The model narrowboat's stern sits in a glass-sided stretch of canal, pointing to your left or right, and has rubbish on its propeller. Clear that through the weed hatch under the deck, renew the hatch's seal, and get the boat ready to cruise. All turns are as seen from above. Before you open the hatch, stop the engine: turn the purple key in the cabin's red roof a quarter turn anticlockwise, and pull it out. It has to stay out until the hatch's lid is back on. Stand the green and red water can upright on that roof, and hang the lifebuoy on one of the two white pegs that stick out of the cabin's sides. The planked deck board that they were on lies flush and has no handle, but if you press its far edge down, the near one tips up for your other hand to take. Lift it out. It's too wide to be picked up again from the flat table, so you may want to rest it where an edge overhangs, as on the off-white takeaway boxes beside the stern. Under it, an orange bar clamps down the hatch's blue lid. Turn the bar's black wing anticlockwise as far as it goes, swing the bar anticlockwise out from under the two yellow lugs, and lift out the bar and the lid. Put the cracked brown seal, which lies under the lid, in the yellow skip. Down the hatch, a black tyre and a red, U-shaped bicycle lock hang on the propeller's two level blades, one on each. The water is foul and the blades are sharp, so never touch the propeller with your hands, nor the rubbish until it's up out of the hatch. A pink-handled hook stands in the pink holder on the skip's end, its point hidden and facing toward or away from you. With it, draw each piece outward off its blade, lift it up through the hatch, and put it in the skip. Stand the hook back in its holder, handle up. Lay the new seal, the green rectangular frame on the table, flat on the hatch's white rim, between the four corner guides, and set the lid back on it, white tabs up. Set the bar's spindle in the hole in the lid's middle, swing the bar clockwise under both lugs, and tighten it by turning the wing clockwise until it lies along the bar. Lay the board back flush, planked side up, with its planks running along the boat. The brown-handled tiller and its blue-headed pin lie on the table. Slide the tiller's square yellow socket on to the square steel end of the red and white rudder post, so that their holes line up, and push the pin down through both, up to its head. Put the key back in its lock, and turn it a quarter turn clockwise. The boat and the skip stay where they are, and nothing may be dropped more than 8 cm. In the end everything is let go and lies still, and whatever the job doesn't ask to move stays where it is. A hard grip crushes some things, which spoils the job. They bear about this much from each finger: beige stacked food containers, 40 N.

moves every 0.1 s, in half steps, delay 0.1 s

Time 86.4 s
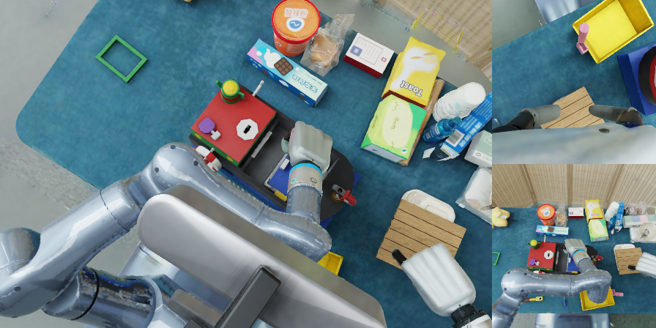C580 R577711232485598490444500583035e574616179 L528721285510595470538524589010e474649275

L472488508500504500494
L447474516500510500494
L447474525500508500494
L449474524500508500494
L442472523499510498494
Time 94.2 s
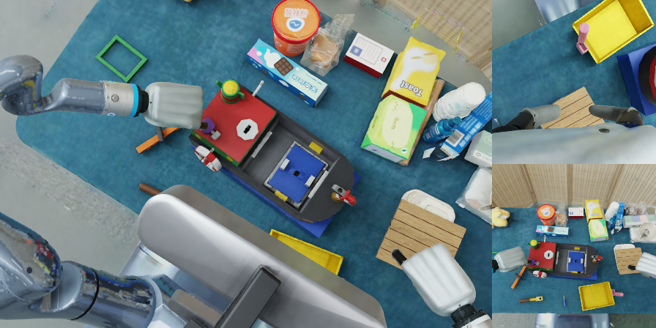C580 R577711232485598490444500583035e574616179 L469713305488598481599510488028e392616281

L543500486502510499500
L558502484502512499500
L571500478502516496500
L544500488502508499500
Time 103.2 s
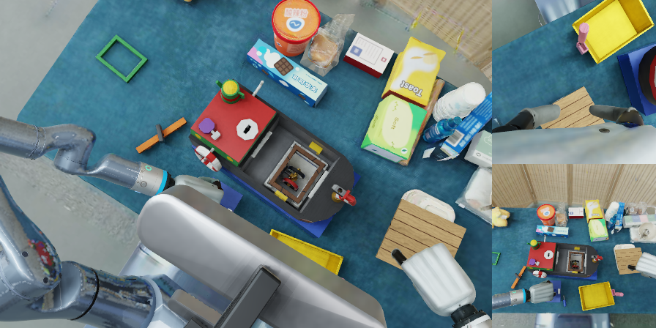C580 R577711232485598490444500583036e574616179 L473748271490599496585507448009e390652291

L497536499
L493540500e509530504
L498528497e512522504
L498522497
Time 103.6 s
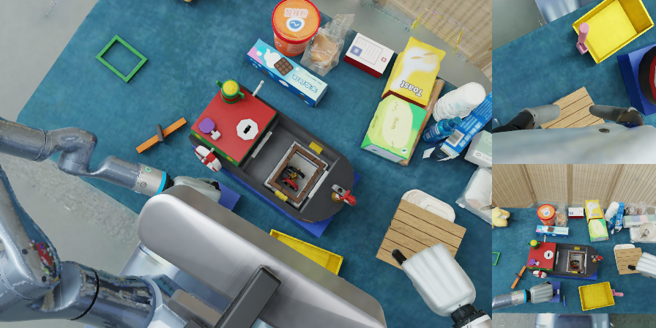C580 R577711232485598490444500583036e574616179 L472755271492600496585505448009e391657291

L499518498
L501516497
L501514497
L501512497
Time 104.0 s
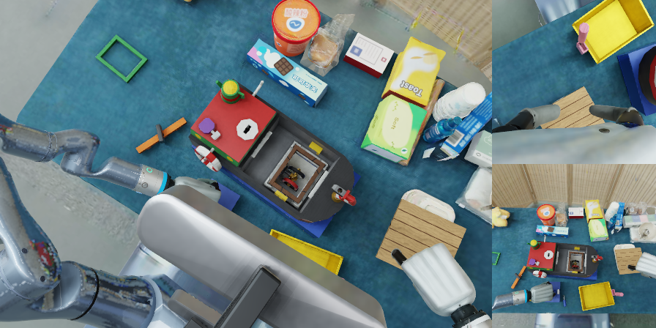C580 R577711232485598490444500583036e574616179 L472758271492600496585505448009e392660291

L501508497
L500502496
hold
L499498498497500499514
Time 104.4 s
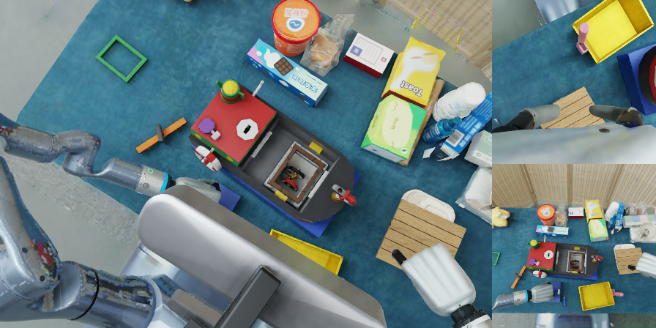C580 R577711232485598490444500583036e574616179 L472759271492600496585505448009e392661291

L499494498497500499513
L500492500500500500525
L500492500500500500520
L499496503500500500511
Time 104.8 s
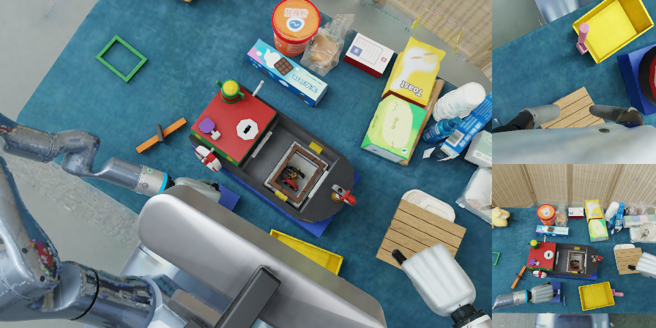C580 R577711232485598490444500583036e574616179 L472758271492600495585504448027e392660291

hold
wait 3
L501472502
L503446501
L514418508499500503500
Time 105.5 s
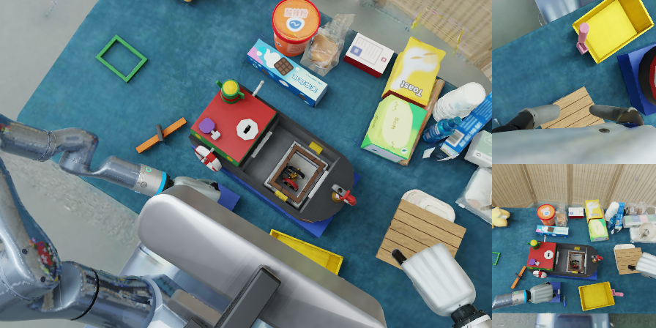C580 R577711232485598490444500583036e574616179 L473752270492600494585503448028e393654292

L519406512499500505500
L528398516501502506500
L526402517501502506500
L532400518501502506500
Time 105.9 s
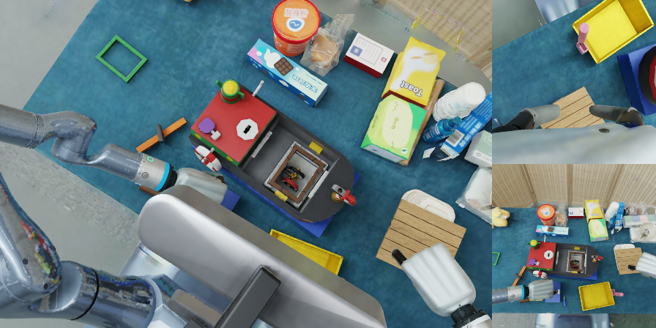C580 R577711232485598490444500583036e574616179 L477732272487599492585506447028e397635292

L536400518500504504500
L549406519500504504500
L558416523501504506500
L565444526501506506500
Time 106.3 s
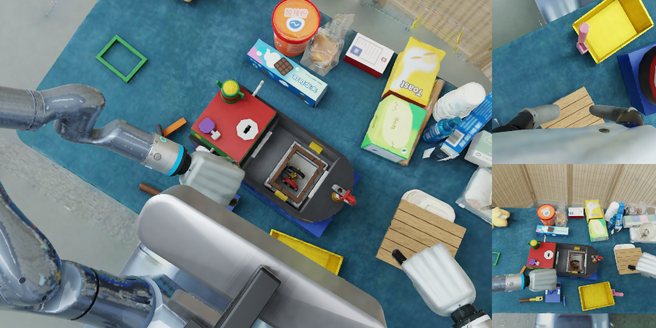C580 R577711232485598490444500583036e574616179 L486713276482598489584510447028e407618289

L567468525502506503500
L561482519502504503500
L559504516500504504500
L558526519499504505500
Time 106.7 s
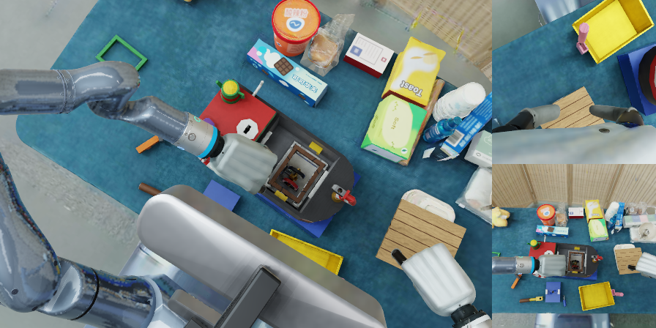C580 R577711232485598490444500583036e574616179 L500709282479597490583512446028e419615289

L554534516499504505500
L547544512499504505500
L540554509496504505500
L536558509496504505500
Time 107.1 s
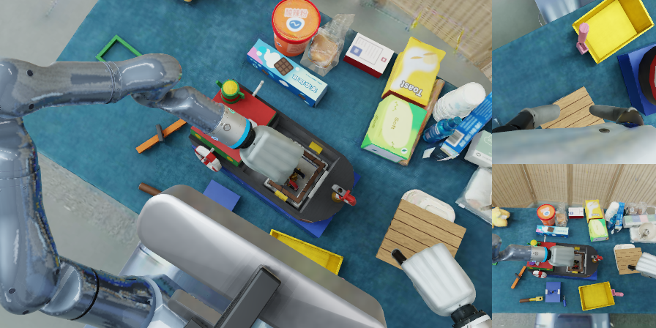C580 R577711232485598490444500583036e574616179 L510718286476596489582514445028e431622293

L532560506499502505500
L524560502499502505500
L518552503
L513542502498502504500
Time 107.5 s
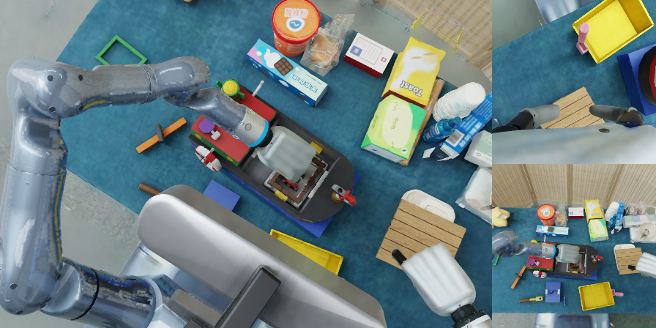C580 R577711232485598490444500583036e574616179 L516729288473596489581516444028e440631295

L506524499
L506520499499502503496
L507522500
L504522500
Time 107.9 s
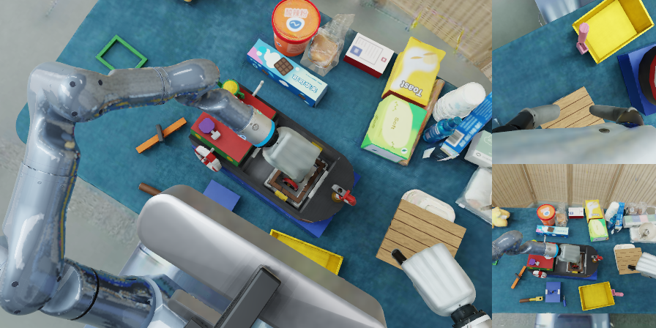C580 R577711232485598490444500583036e574616179 L518733289471595488580517443028e443636295

L504518500
L503516501
L502516499
L503516501499500503500
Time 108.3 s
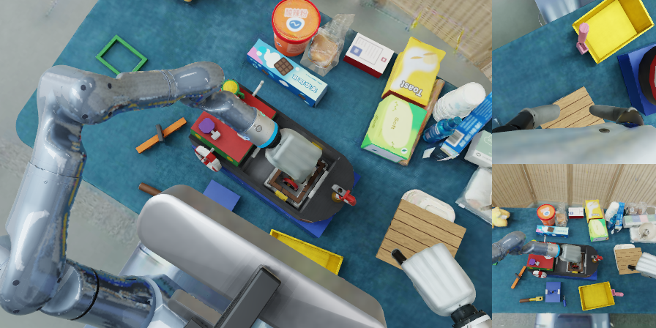C580 R577711232485598490444500583036e574616179 L519736289471595488580517443028e445639295

L503516501
L502510499
L499506498
hold
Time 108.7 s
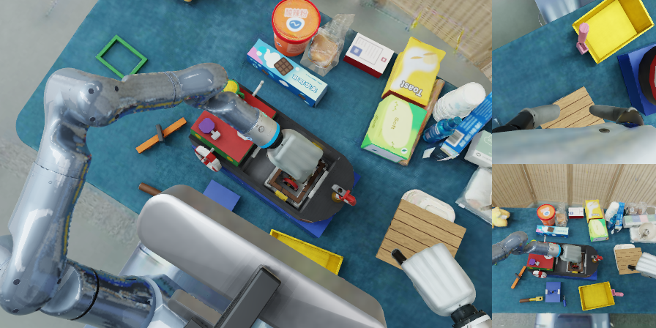C580 R577711232485598490444500583036e574616179 L520738289471595488580518443028e446640295

hold
hold
L497514499
L497522499
L499520498
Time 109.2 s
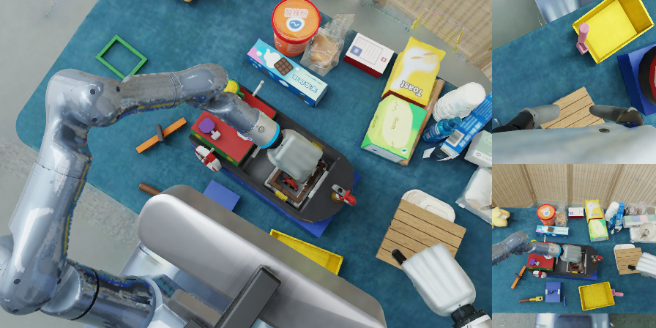C580 R577711232485598490444500583036e574616179 L519740289470595488580518443028e447642295

L500516500
L500514500
L500514500
L503514501
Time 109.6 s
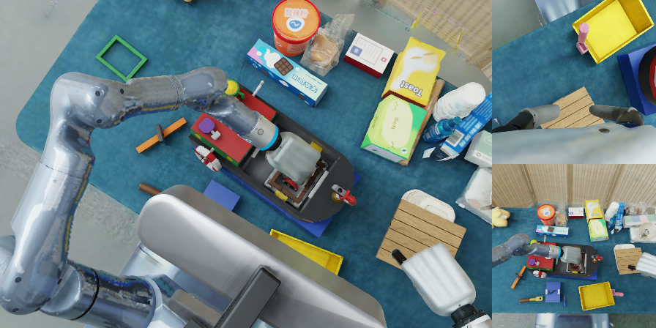C580 R577711232485598490444500583036e574616179 L519744289470595488580518443028e447645295

L503510501
L499508498500500500485
L499508498500500500485
L499506498499500498483
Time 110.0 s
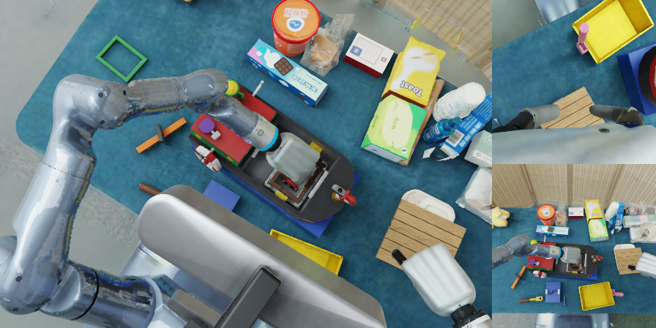C580 R577711232485598490444500583036e574616179 L519745289470595488580518443011e447646296

L500502500499500498489
hold
hold
hold
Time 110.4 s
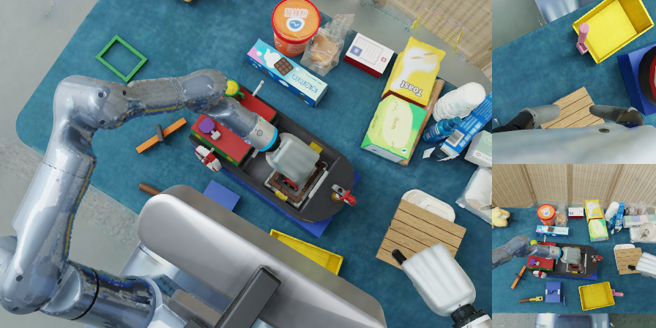C580 R577711232485598490444500583036e574616179 L519746289471595487580517443009e447646296

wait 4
L500488500
L500476500
L498452504
L496436505
L496410500503500501496
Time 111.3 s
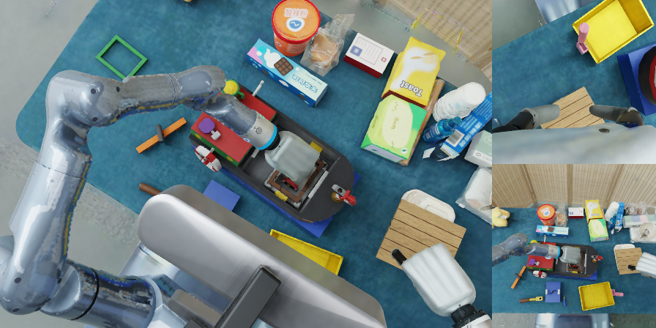C580 R577711232485598490444500583036e574616179 L518737289470595487580517443009e445638295

L492392491502500503496
L496388470506496506496
L493396450508496509496
L499404433509496511496
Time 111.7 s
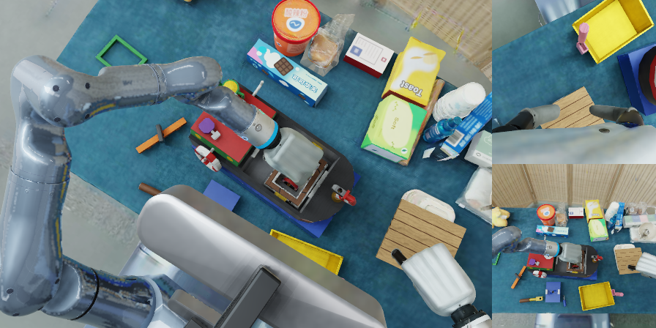C580 R577711232485598490444500583036e574616179 L516717282465593487580523445009e443619288

L504412432511494510496
L508436432509496507496
L512456439507498503496
L512464439505498504496
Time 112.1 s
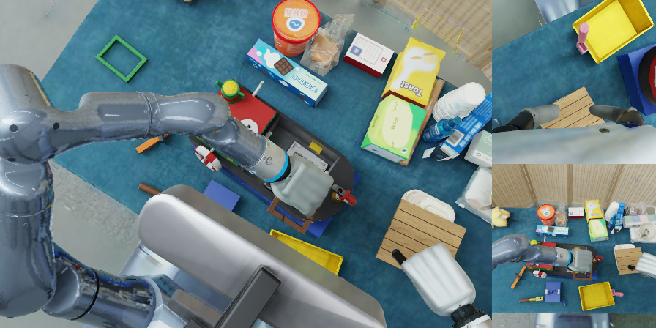C580 R577711232485598490444500583036e574616179 L516703267459591489581531449009e444604276

L510474462
L512488458503498501496
L514496442502494503496
L518494426502498503496
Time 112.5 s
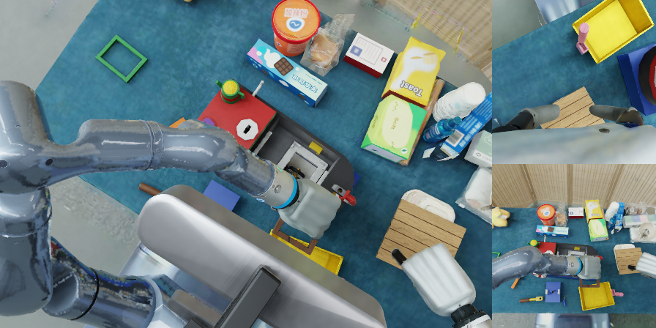C580 R577711232485598490444500583036e574616179 L519700257457590489581533452009e446600268

L513496455
L511516461502498499496
L512536453501494497496
L512544439499494498496
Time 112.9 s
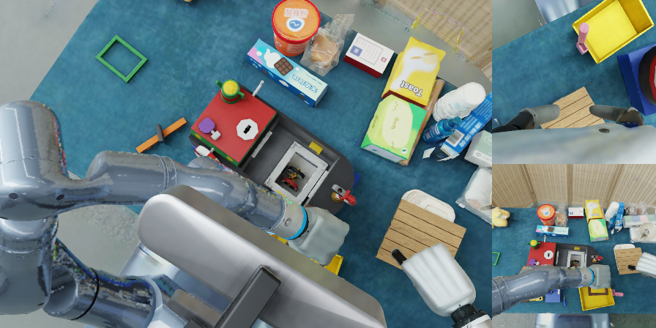C580 R577711232485598490444500583036e574616179 L521703246457590490582534454009e451600265

L510528466499494498496
L505538478498496497496
L505556481499494494496
L501568474497494495496
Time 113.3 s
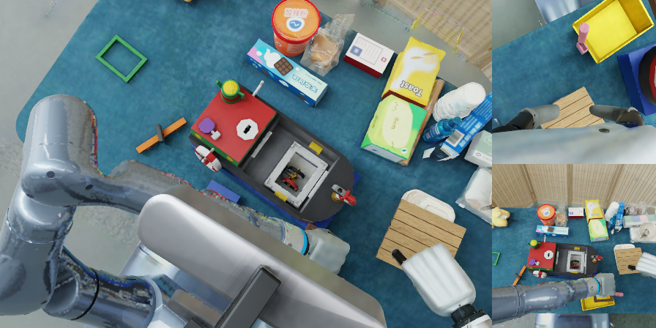C580 R577711232485598490444500583036e574616179 L522713240460591488584531456009e456607270

L505542485498496497496
L504546491500496496496
L503560489500496493496
L498572485497496495496
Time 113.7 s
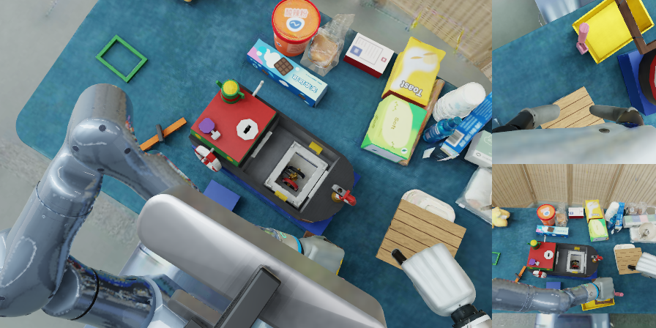C580 R577711232485598490444500583036e574616179 L523726237464592486587527459009e460625281

L502546492497496495496e505578532
L502546492499496494496e500584528
L503558489499496494496
L500570484497496495496
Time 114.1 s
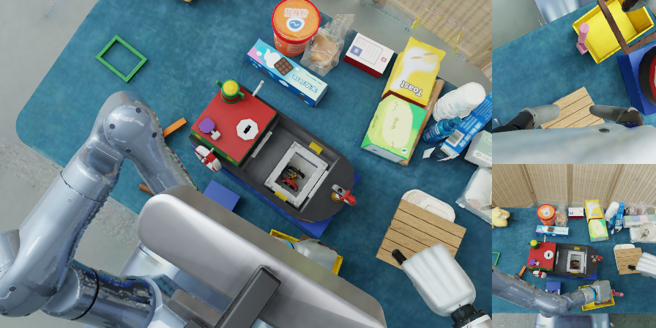C580 R577711232485598490444500583036e574616179 L523736235468593484589524461009e461642286

L502546492499496494496e488588512
L499548491498496497496e478594511
L503560489497494495496
L499572487497494495496
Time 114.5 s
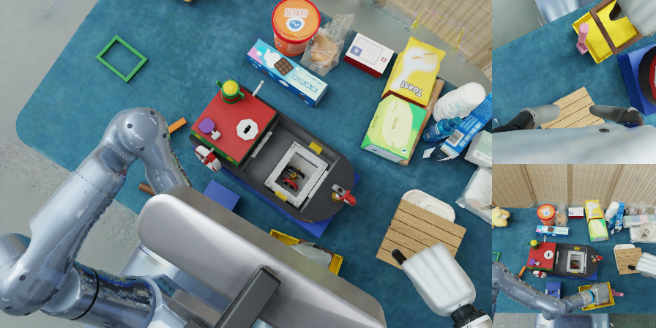C580 R577711232485598490444500583036e574616179 L524748233472594482591520463009e458661288

L499546491
L500540493e448592487
L503542498e437600480
L494546490491494501496
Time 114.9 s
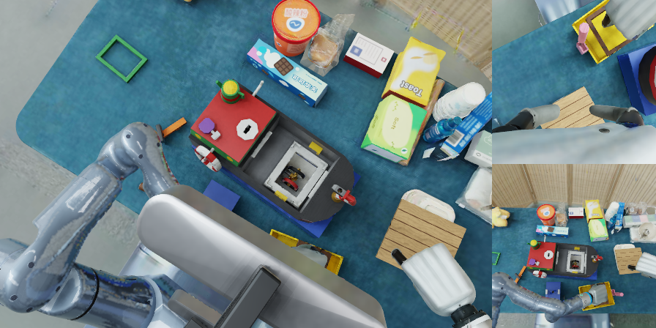C580 R577711232485598490444500583036e574616179 L524757233475595484591518463009e451679285

L495540491494498501496
L496532493
L500514496e478532483
L501510495e479528485
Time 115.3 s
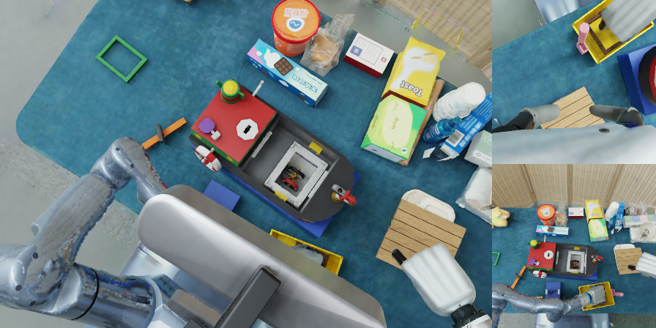C580 R577711232485598490444500583036e574616179 L524764232474595483591518463009e444690282

L501512497
L499514498
L501512497
L499514498e485520486
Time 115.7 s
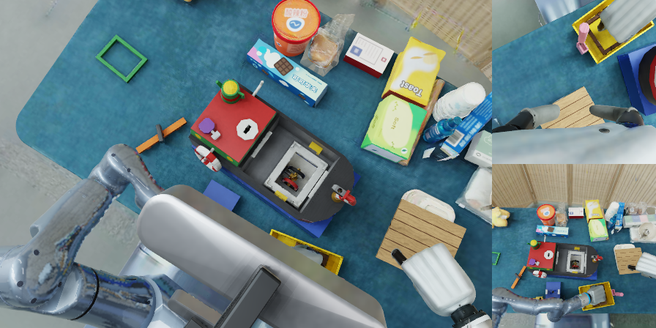C580 R577711232485598490444500583036e574616179 L524766232475595481592517464009e441694279

L498510501e486518488
L496506500
L496500500498498501514
L498498501500498500510
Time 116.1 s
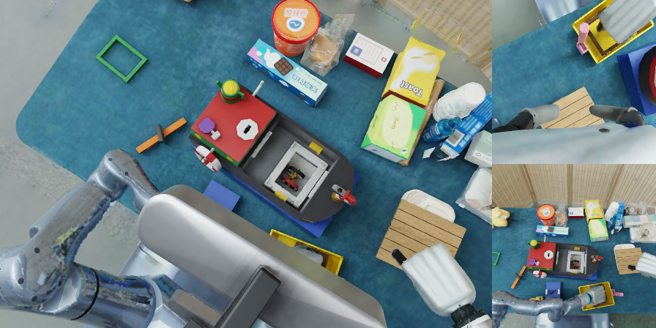C580 R577711232485598490444500583036e574616179 L524767232475595481592517464009e440696278

L498496501500500500518
L500494500500500500516
L501496502500500500509
hold
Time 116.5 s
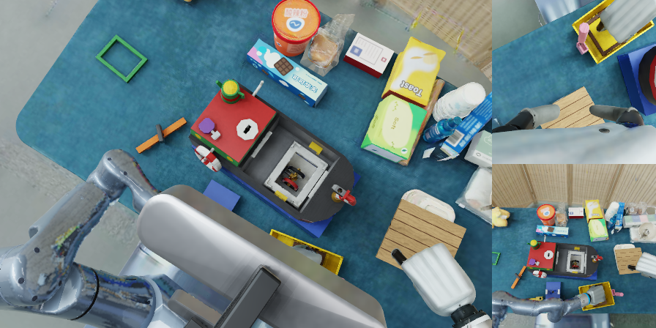C580 R577711232485598490444500583036e574617179 L524767232475595481592517464021e440695278

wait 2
R480510491502488496500 L501468502
R461518482508474493500 L500438500
R466514483504480500500 L501456502
R474510488503486501500 L487466517
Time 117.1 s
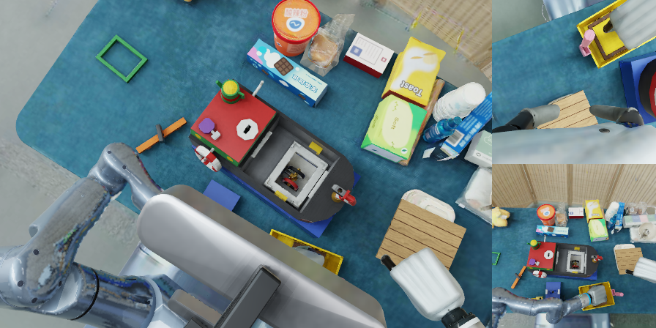C580 R572713230489599491435499576036e575618179 L524758231475595480592516464021e440692282

R471512487505482497500 L474452527
R461516482505478497500 L473442533502498499500e469476530
R464514482505478497500 L465454542503498498506e450484525
R465514484505478497500 L456466547501496497506
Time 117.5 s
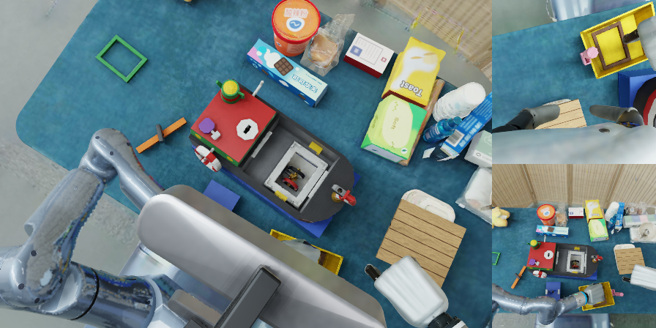C580 R566716227494600494425499566036e576620179 L518748237476595481592516463022e435687287

R465514484505478497500 L452472552
R477510488503486498500 L471482534
R477508488504486500500 L471480534501498497505e450486509
R470512485505482497500 L460472538500498496505e430478512
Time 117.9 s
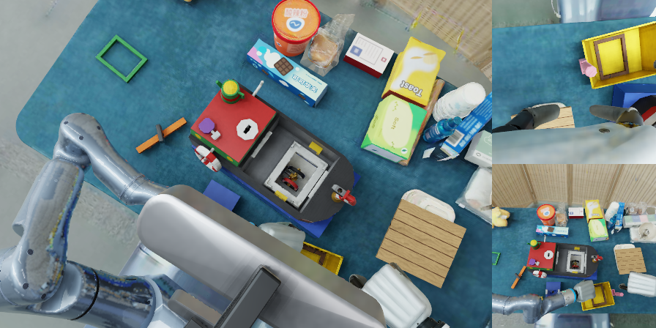C580 R561718225497600497417499556037e576622180 L511743245478596482592515464024e424681292

R464514482505480497500 L454470548
R477510488502486499500 L470480532
R479510489502486499505 L470480532499500498505e451464508
R472512489505482497505 L460472538498502497505e433442510
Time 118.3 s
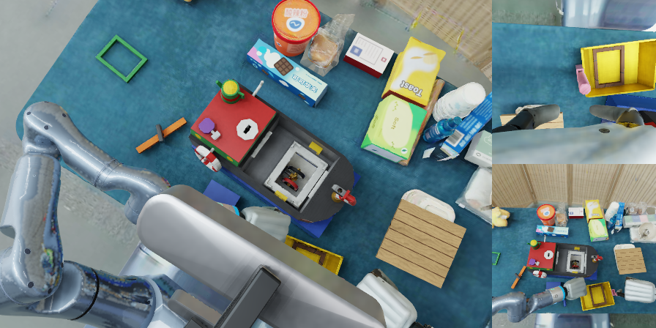C580 R556720222500600500411500545037e577624181 L503738253479596481593513465026e413673294

R466514486505480497500 L454468548496500498500
R478510490503488498500 L471478529
R491504496 L471480529499498498505
L462472537500498496505
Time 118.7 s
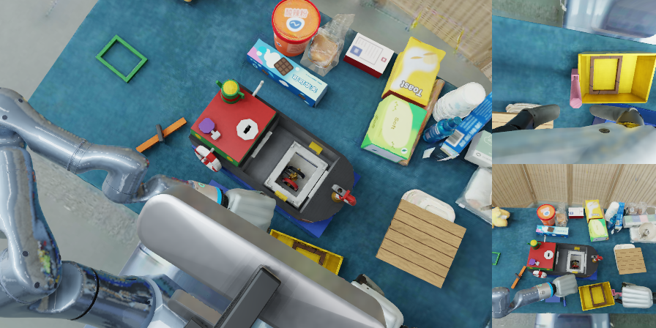C580 R551722220501600503407500537037e577625181 L496732260481596480593511465027e402660295

L453468549
L468480529
L469480530501498497505
L460474538502496496505
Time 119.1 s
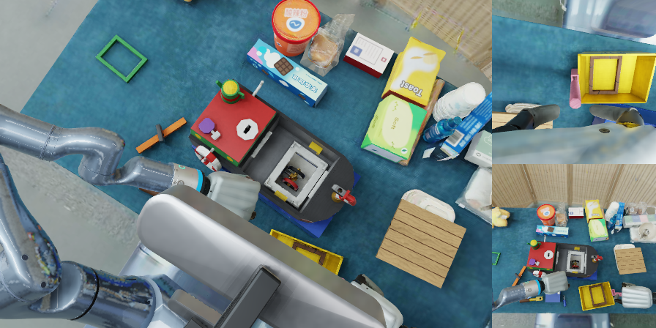C580 R551722220501600502407500537037e577625181 L489727268484597480594508466028e394646293

L452472548505494497500
L468482529
L467482531502498499505
L459474541501498497505
